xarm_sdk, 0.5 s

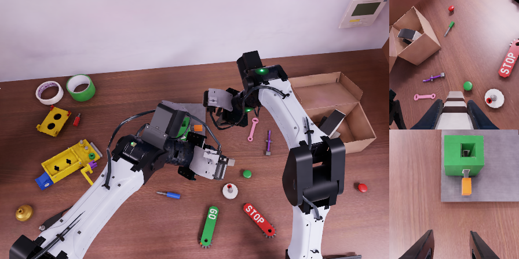R 433 -99 151, 10 52 -85, 99 -14 3, 31. L 262 -71 246, -2 -82 -58, -82 34 -45, 20. Camera -1 1 919, 47 -3 -88, -9 -100 -2
right.set_servo_cartesian([433.0, -99.0, 151.2, 177.8, -31.9, 83.2])
right.set_gripper_position(282)
left.set_servo_cartesian([262.4, -70.6, 246.4, -142.0, -42.7, -140.5])
left.set_gripper_position(180)

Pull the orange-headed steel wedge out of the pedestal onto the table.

right.set_servo_cartesian([464.7, -58.5, 88.7, 180.4, -26.9, 83.3])
right.set_gripper_position(278)
left.set_servo_cartesian([262.4, -70.6, 246.4, -142.0, -42.6, -140.5])
left.set_gripper_position(0)
